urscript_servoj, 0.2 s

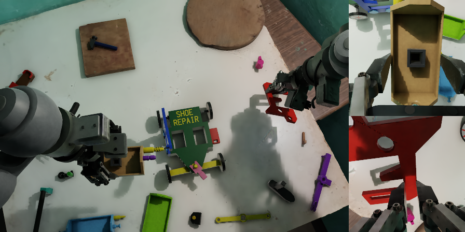R joints 42 54 -94 82 -16 38 -34, 567 -107 89, 12 30 -95, 1 95 30, 17. L joints 117 5 -95 -122 -24 41 81, 316 279 222, 3 -26 -96, -99 -13 0, 64. Camera 183 140 922, 33 2 -94, 6 -100 0
servoj([0.7378, 0.9441, -1.6473, 1.4266, -0.2768, 0.6613, -0.5858]) # right
rq_move(207) # right
servoj([2.0397, 0.0871, -1.6505, -2.1341, -0.4271, 0.7192, 1.4090]) # left
rq_move(71) # left

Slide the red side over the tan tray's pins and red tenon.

servoj([0.7403, 0.9567, -1.6444, 1.3954, -0.1953, 0.6717, -0.6166]) # right
rq_move(255) # right
servoj([1.6544, 0.1925, -1.2664, -2.1156, -0.5726, 0.7249, 1.3142]) # left
rq_move(190) # left
